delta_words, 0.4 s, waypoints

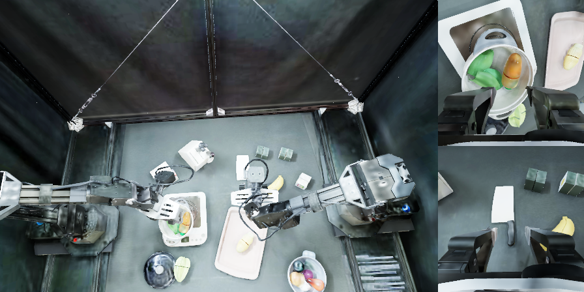R 93 937 276, -2 73 68, 100 0 2, 40. L -162 889 149, 39 91 -12, 88 -41 -26, 40. Camera 1009, -2 91 42, 100 2 0

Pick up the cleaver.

R left 2 down 62 away 15 tipaway 2 ccw 1 close 1 L close 1
